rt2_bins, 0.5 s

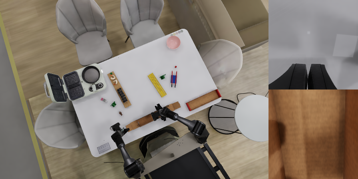R 313 -64 14, 0 8 -100, 100 -2 0, 67. L 308 304 53, 1 -13 -99, 0 -99 13, 0. Camera 401 135 1497, 13 -5 -99, -42 -91 -1

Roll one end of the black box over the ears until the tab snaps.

0 128 128 128 128 128 128 57 128 128 116 127 127 127 255
